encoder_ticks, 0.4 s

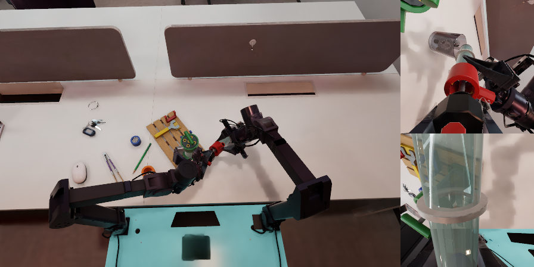R joints 17 82 70 -55 -37 71, 274 -110 165, 8 67 -74, -70 -49 -51, 35. L joints -73 78 55 -5 -30 -107, 204 -58 211, 68 -58 -44, 39 -21 89, 42. Camera -112 -27 968, 48 0 -88, -3 -100 -1
2240,2984,2842,1421,1623,2851,35,1218,2934,2673,1993,1701,826,42

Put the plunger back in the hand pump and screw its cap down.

2240,2984,2842,1421,1622,2851,0,1237,2970,2685,2028,1718,844,0
